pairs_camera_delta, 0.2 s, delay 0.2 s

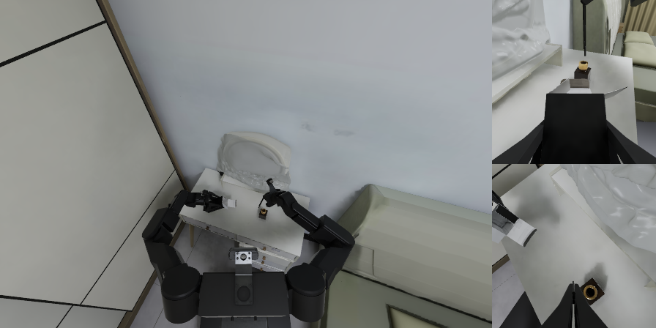R 104 184 1101, -51 8 86, 81 -29 51, 1. L -160 228 1184, 98 11 16, 2 77 -64, 50. Camera 1206, -1 -63 -78

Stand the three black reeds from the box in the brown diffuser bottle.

R: position x=+7 y=+6 z=+3 rotation rx=+3.0 ry=+4.8 rz=-7.9 grip=-1 | L: position x=-2 y=+2 z=+0 rotation rx=+0.0 ry=-0.5 rz=+1.0 grip=-3
